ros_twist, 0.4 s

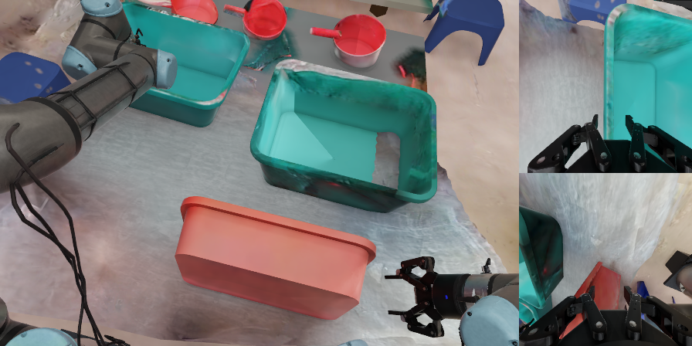R 286 -276 196, 14 48 -87, -92 -26 -29, 63. L 702 444 158, 23 -2 -97, 97 -5 23, 60. Camera -6 1 956, 55 6 -84, 24 -97 9

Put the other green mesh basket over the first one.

right_twist: {linear: {x: 0.000, y: 0.000, z: 0.000}, angular: {x: 0.00, y: 0.00, z: 0.00}}
right_gripper: {position: 0.062}
left_twist: {linear: {x: 0.007, y: 0.000, z: -0.029}, angular: {x: 0.00, y: 0.00, z: 0.00}}
left_gripper: {position: 0.060}
